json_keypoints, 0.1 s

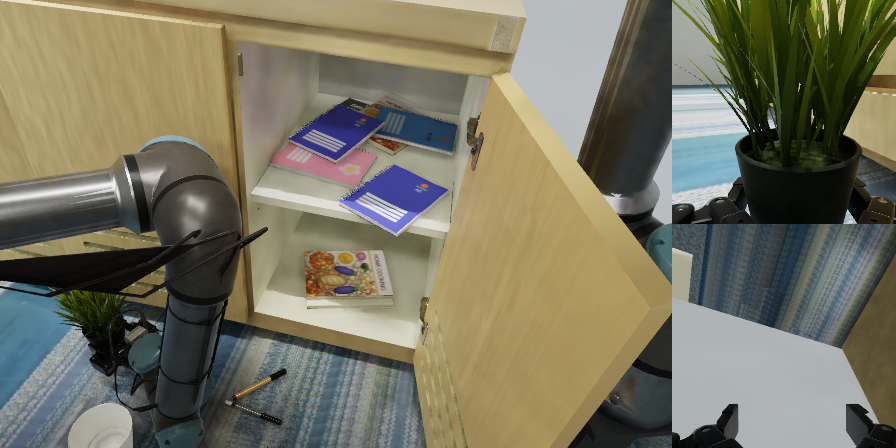R 364 -852 870, 47 -2 -88, 2 100 -1, 88. L 425 394 68, 63 76 -17, 77 -64 0, 80. Camera -326 -4 1006, 77 -13 -63, -11 -99 6
{"right": {"points": [307.8, -849.1, 975.8, 362.7, -905.6, 870.6, 365.3, -798.1, 869.1]}, "left": {"points": [349.8, 303.1, 88.0, 463.7, 362.2, 67.6, 387.0, 425.9, 67.6]}}

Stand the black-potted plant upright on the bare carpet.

{"left": {"points": [349.1, 304.4, 79.6, 447.5, 376.4, 59.3, 402.1, 414.2, 59.4]}}
